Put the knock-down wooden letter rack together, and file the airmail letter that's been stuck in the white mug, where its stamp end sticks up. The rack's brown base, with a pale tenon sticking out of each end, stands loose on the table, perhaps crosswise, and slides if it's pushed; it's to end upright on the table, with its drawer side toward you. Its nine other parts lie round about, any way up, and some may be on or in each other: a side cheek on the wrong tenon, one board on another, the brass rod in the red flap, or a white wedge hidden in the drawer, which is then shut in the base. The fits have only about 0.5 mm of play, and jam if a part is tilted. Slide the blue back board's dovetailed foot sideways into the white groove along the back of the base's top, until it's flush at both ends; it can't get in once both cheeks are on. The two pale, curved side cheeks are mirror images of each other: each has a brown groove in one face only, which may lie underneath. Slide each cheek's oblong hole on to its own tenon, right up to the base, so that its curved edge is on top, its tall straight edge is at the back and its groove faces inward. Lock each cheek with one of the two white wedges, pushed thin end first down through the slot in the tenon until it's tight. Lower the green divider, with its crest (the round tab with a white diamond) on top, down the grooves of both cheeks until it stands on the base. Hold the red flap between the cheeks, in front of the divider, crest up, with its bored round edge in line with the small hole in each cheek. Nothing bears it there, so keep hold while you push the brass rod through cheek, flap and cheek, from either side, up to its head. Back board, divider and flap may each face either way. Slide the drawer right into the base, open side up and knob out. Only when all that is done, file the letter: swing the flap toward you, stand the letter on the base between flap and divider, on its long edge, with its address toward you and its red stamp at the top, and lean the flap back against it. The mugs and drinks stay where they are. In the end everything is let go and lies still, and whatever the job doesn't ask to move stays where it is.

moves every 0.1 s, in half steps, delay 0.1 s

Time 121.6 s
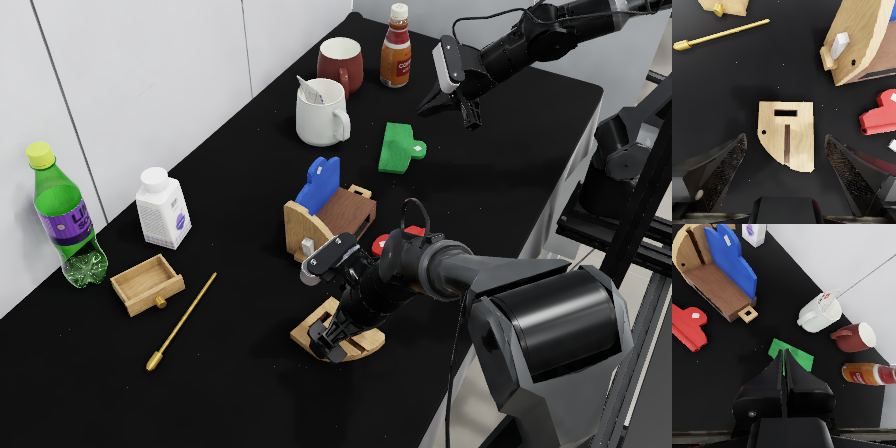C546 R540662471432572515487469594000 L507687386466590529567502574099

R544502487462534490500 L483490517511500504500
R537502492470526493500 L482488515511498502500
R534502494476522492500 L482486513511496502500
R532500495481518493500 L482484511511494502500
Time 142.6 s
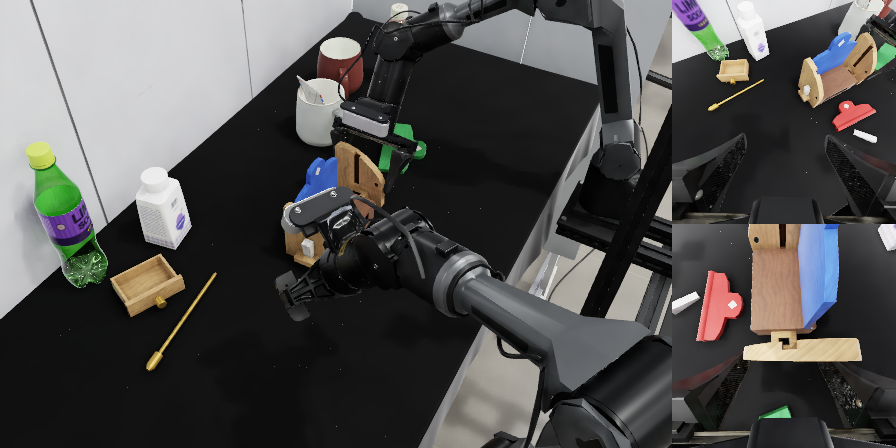C546 R515687457472582451414501551086 L501662385468581549584500554099

R500502490
R503502495
R504502497
R504502499
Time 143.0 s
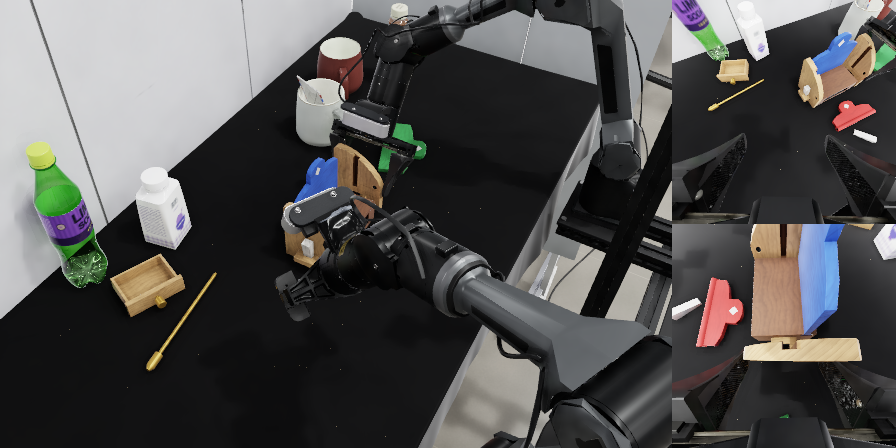C546 R515687456471581449414501551086 L501662385468581549584500554099

R504502499
R504502499
R504502499
R504502499
R504502499
R504502499
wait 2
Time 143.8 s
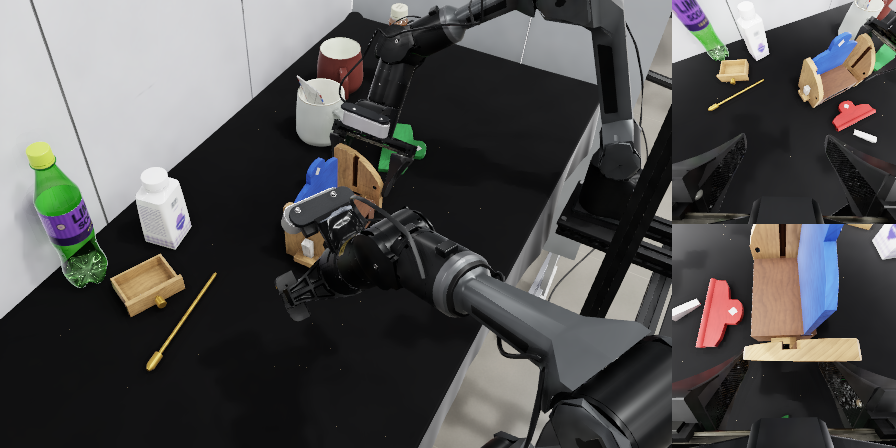C546 R515687456470581449414500551086 L501662385468581549584500554099

hold
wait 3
R502500500500500500515 L498500502501496496500
R500500500500500500515 L499502504503492491500
R500500500500500500513 L495502509503482483500
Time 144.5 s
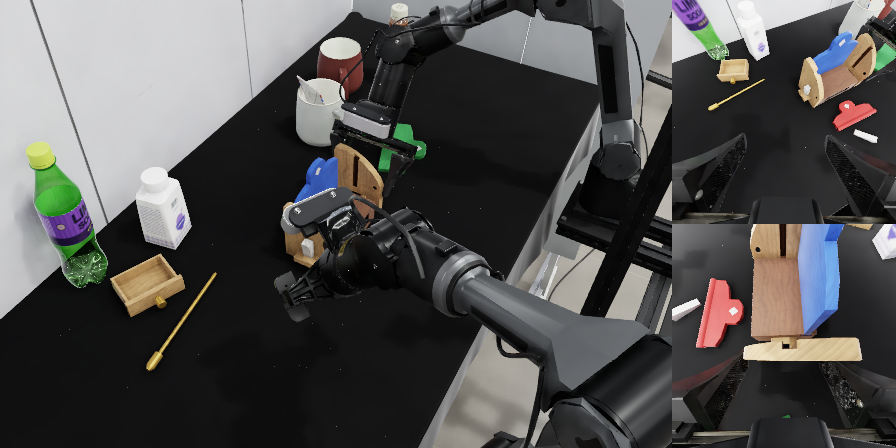C546 R516688456471581449414501551099 L500663385469581549584500554099

R494496501 L494500513506474477500
R494494501 L492498515509466470500
R494494503 L493498517509464468500
R494496501 L495498517509462466500
